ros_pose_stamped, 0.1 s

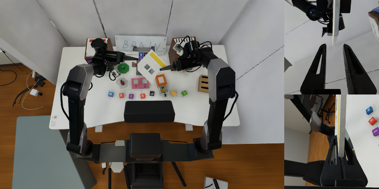R 359 -101 275, -14 97 -19, 49 -9 -87, 5. L 412 37 290, -17 -99 3, 49 -11 -87, 29. Camera -10 8 983, 32 0 -95, -2 -100 0
right_pose: {position: {x: 0.3591, y: -0.1013, z: 0.2745}, orientation: {x: -0.732, y: -0.240, z: -0.107, w: 0.629}}
right_gripper: {position: 0.0054}
left_pose: {position: {x: 0.4119, y: 0.0369, z: 0.2901}, orientation: {x: 0.237, y: 0.656, z: -0.706, w: 0.127}}
left_gripper: {position: 0.0291}

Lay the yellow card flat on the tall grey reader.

right_pose: {position: {x: 0.3590, y: -0.1012, z: 0.2746}, orientation: {x: -0.732, y: -0.240, z: -0.107, w: 0.629}}
right_gripper: {position: 0.0000}
left_pose: {position: {x: 0.4136, y: 0.0315, z: 0.2908}, orientation: {x: 0.235, y: 0.656, z: -0.706, w: 0.123}}
left_gripper: {position: 0.0283}
